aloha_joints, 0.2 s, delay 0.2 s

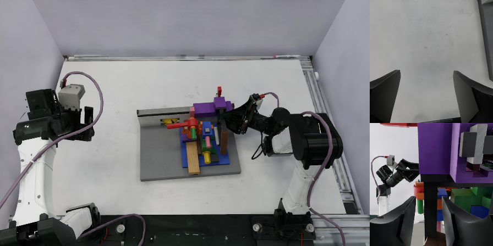R joints 3 113 34 79 -62 91, 345 -128 141, 44 90 1, 0 1 -100, 36. L joints 13 63 62 -52 14 18, 266 339 201, 63 -10 -77, -16 -99 0, 74. Camera -168 9 954, 52 0 -86, -1 -100 0
[0.230, 1.100, 1.083, -0.899, 0.251, 0.322, 0.83, 0.044, 1.964, 0.591, 1.385, -1.083, 1.587, 0.41]

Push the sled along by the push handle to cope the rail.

[0.230, 1.100, 1.083, -0.899, 0.250, 0.322, 0.83, 0.043, 1.968, 0.596, 1.371, -1.089, 1.571, 0.00]
